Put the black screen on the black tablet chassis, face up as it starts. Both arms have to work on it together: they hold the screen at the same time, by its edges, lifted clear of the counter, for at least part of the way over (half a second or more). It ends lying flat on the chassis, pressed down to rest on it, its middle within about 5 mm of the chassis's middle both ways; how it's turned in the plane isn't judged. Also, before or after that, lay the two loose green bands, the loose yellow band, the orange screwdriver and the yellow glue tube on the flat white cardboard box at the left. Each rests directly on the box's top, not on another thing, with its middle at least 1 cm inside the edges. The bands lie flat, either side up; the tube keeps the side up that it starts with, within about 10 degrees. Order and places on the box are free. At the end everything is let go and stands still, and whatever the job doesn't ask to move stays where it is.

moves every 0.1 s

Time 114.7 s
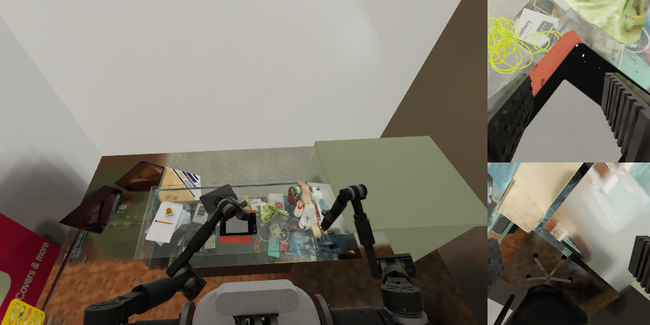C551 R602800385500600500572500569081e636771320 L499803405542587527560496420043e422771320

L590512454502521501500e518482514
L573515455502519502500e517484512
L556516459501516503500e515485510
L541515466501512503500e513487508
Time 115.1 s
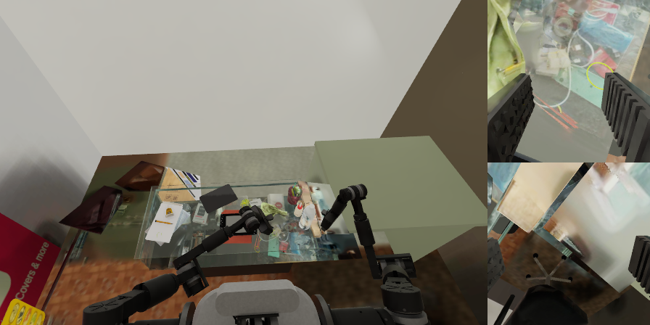C551 R602800385500600500572500569081e636771320 L528809388545588517538499407043e428765325

L527511475501508502500e509491505
L515507486500504501500e506495503
L505503495e503497501
L501500499
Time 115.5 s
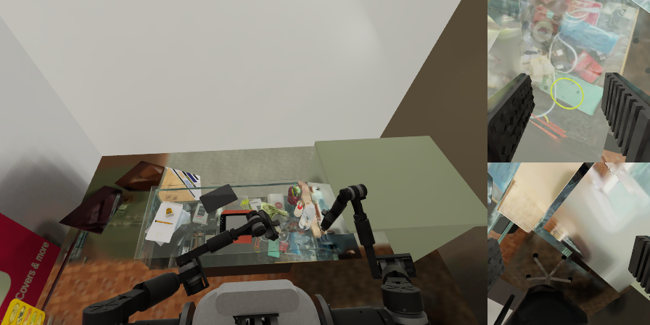C551 R602800385500600500572500569081e636771320 L534811383545588515533499405043e430763326

hold
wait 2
L501504500
L502507500
L503510500
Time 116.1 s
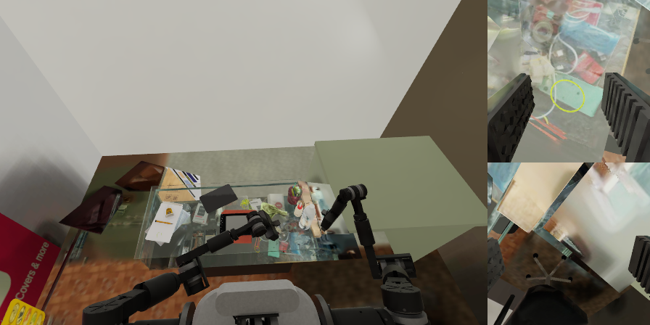C551 R602800385500600500572500569081e636771320 L535813384545588515533499406043e431763326

L504511500
L502508500
L501506499e505504494
L501507499e505505493
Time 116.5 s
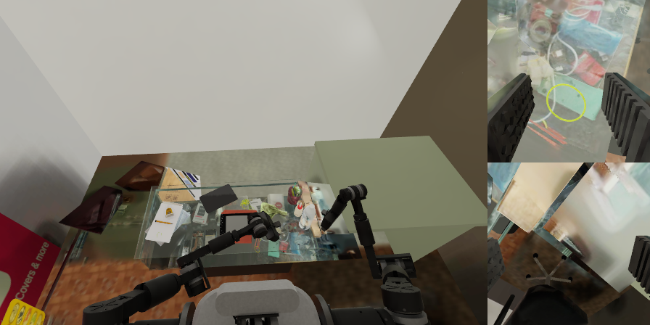C551 R602800385500600500572500569081e636771320 L536816384545588515533499405043e432764325

L501508498
L500507499
L500505500
L500504500
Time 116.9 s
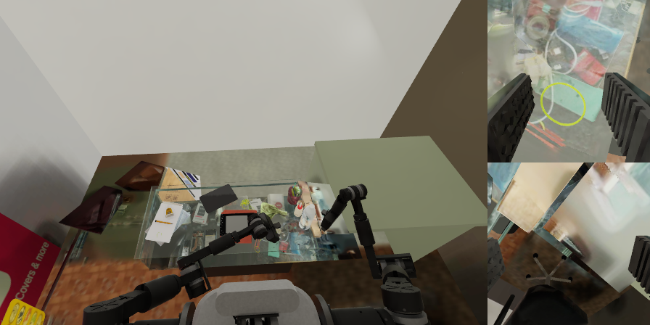C551 R602800385500600500572500569081e636771320 L536818383545588515533499405043e433765324

L500503500
L500503500
L500502500
L500502500
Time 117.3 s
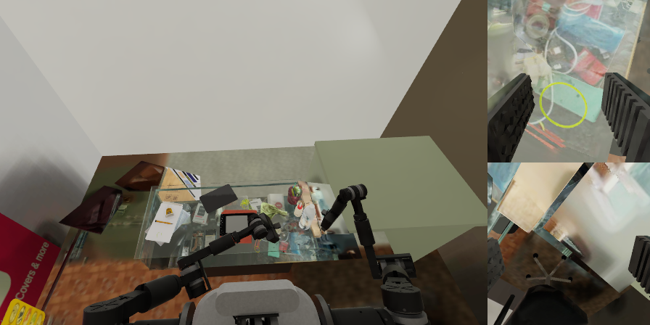C551 R602800385500600500572500569081e636771320 L536819383545588515533499405043e433765324

L500501500500500500489
L500501500500500501489
L500501500500500501495
hold
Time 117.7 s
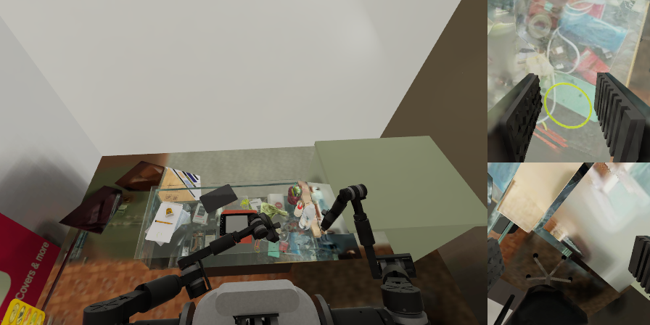C551 R602800385500600500572500569081e636771320 L536819384544588515533500405034e433765324

hold
hold
L500500500500500500486
L500500500500500500486
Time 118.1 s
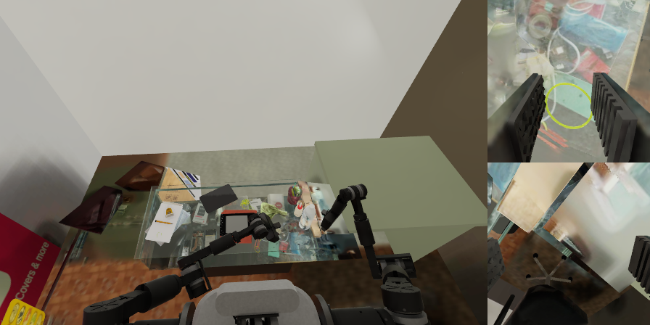C551 R602800385500600500572500569081e636771320 L536819384544588515533500405029e433765324

L500500499500500500491
L500500500500500500491
L500500500500500500491
L500495500
L500490500
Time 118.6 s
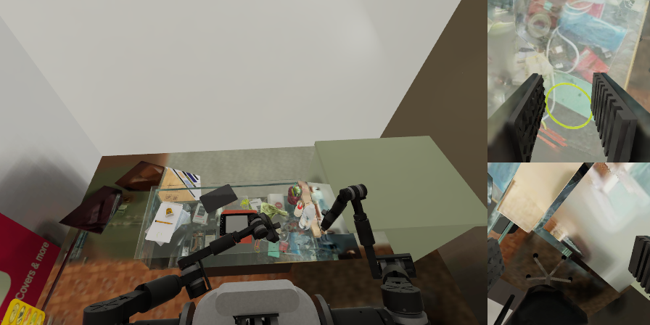C551 R602800385500600500572500569081e636771320 L535819384544588515533500406029e433765324

L500487500
L500485500
L501487501
L501493501
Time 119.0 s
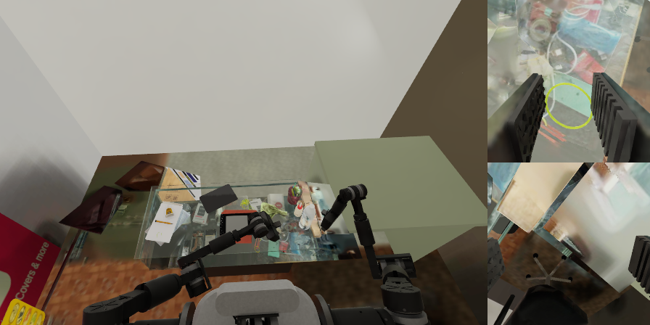C551 R602800385500600500572500569081e636771320 L536814383544589515533500405029e433764325

L500498500
hold
hold
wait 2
L497498504500499499490e498502499
